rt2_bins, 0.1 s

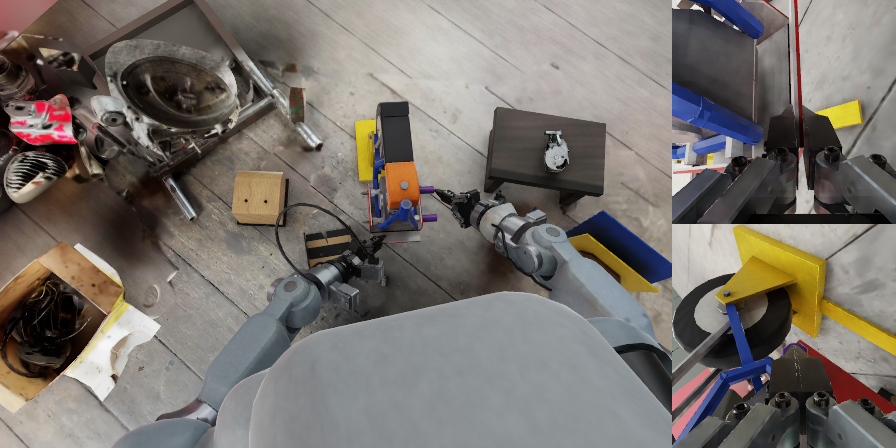R 387 -278 141, 70 41 -58, -68 14 -72, 0. L 308 -128 123, 41 -75 -53, -70 12 -71, 4. Camera 102 32 1203, 24 -5 -97, -22 -98 0

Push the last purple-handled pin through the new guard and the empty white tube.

0 128 128 128 127 128 128 255 128 128 128 128 128 128 255
